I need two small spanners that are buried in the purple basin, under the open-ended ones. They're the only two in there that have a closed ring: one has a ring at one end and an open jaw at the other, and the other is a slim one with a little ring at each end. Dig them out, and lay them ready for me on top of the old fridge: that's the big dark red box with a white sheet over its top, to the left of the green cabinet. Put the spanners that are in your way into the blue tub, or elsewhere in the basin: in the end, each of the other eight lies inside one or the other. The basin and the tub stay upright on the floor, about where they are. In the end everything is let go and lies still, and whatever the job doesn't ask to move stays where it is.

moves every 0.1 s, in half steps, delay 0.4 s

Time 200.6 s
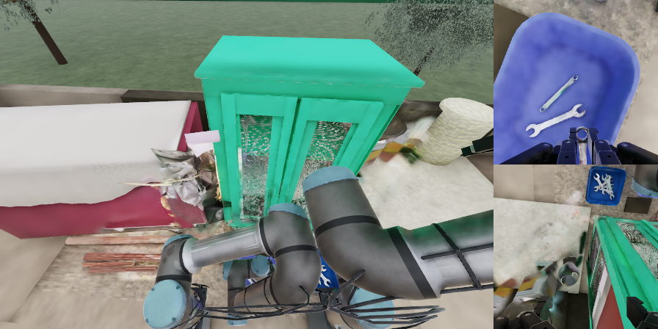C547 R649586336501587549400501499088 L514793305500600500528500404017

hold
L496494518
L493490535500498500490
L488480561500494500490
L485474583500490500490
L481460604500486500490
L475450620500484500490
L463424628500480500490
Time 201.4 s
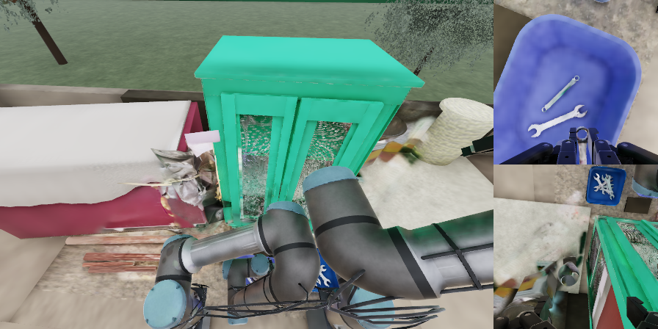C547 R649586336501587549400501499088 L513792309500600500529500404017

L453402633500478500490
L441372617500474500490
L433350600500472500490
L424330573500470500490
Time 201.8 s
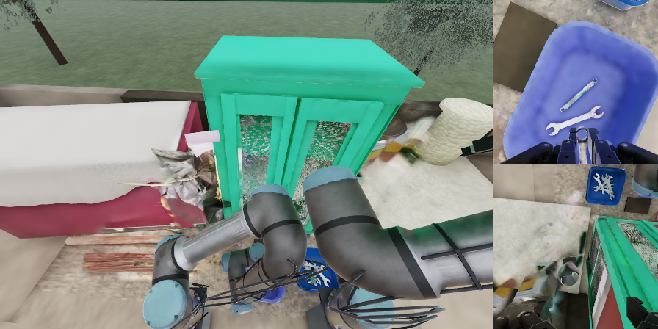C547 R649586336501587549400501499088 L511786322500600500535500406017

L419320550500468500490
L415314531500466500490
L413312521500464500490
L407314516500462500490
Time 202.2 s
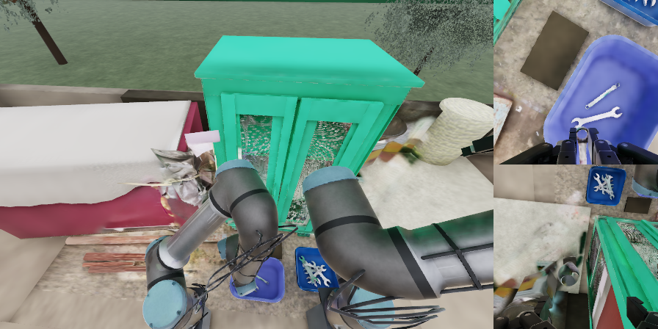C547 R649586336501587549400501499088 L503768335500600500546500411017

L401314514500462500490
L396318513500462500490
L390322512500460500490
L383326513500460500490
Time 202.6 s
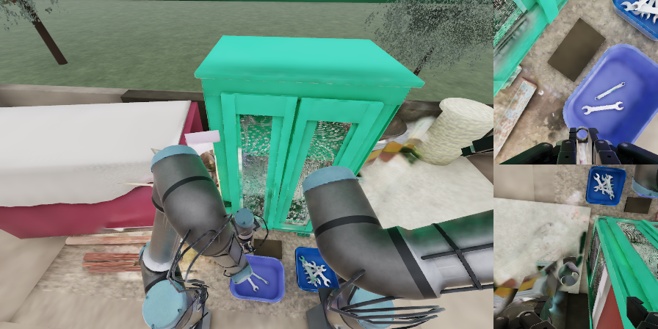C547 R649586336501587549400501499088 L494745339500600500558500419017

L379326515500460500490
L373330514500460500490
L371332516500460500490
L367336515500460500490
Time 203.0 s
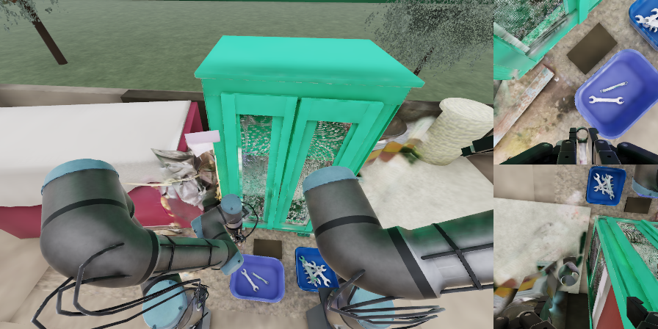C547 R649586336501587549400501499088 L482726340500600500569500428017

L363338515500460500490
L361340514500460500490
L357342516500460500490
L357344516500460500490
